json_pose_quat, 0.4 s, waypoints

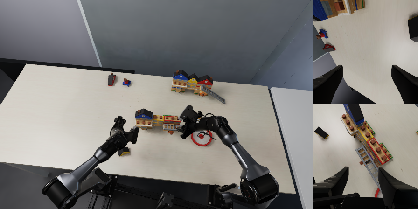R 278 -67 221, 28 53 -80, 85 -53 -5, 56. L 232 261 171, 52 28 -81, -85 10 -51, 86. Camera -120 43 1056, 51 3 -86, 10 -99 3
{"right": {"position": [0.278, -0.067, 0.221], "rotation": [0.173, -0.833, -0.454, -0.265], "gripper": 0.056}, "left": {"position": [0.232, 0.261, 0.171], "rotation": [0.297, -0.665, 0.680, -0.085], "gripper": 0.086}}

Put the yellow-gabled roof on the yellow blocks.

{"right": {"position": [0.240, 0.047, 0.191], "rotation": [0.226, -0.692, -0.651, -0.218], "gripper": 0.055}, "left": {"position": [0.317, 0.292, 0.181], "rotation": [0.231, -0.833, 0.493, -0.101]}}
